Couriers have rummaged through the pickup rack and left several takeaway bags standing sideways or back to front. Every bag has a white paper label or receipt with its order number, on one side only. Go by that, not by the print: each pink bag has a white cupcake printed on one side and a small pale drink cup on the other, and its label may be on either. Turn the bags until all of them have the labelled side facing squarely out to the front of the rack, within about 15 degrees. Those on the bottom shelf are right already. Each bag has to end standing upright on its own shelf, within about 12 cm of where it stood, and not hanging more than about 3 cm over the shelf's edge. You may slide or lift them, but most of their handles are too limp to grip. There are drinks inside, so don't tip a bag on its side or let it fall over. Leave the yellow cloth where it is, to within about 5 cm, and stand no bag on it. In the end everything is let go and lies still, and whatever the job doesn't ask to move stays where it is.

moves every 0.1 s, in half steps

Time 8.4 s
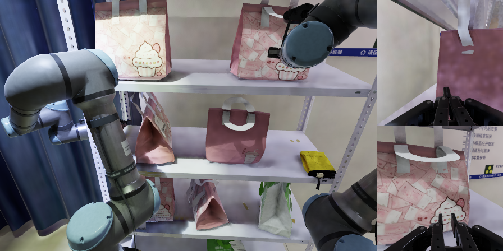C529 R576531423533521592594500466019 L432619480591500541541500409000

R450490502510494497500
R450490502510494497500
R458492501508496497500
R456492501508496497482
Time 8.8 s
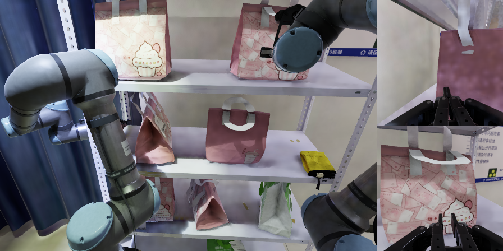C529 R571531423531517593595500468019 L432619480591500541541500409000

R456492501508496497482
R454490502508496497482
R452490500508494499490
R450490500510494499493
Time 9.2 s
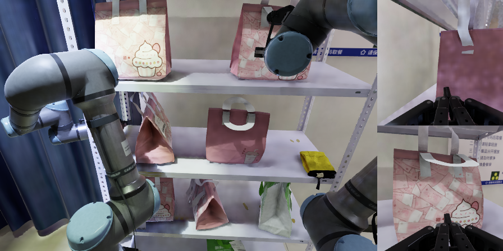C529 R565530423530513595595500470000 L432619480591500541541500409000

R450490500510494499500
R450490500510494497500
R450490500510494497500
R456492501508496497500
